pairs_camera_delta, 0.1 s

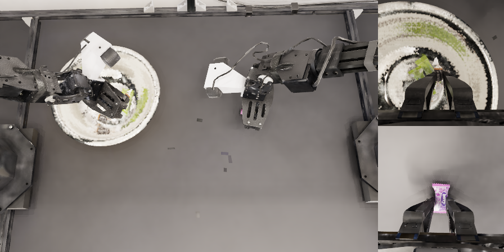R 159 -37 829, 3 33 94, 22 -93 31, 17. L -155 -66 798, 49 1 87, 73 53 -42, 11. Camera 787, -2 -32 -95

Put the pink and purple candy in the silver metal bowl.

R: position x=-4 y=-9 z=-23 rotation rx=-0.1 ry=+0.2 rz=-0.1 grip=-5 | L: position x=-1 y=+4 z=+24 rotation rx=-1.0 ry=-1.9 rz=+0.1 grip=+33
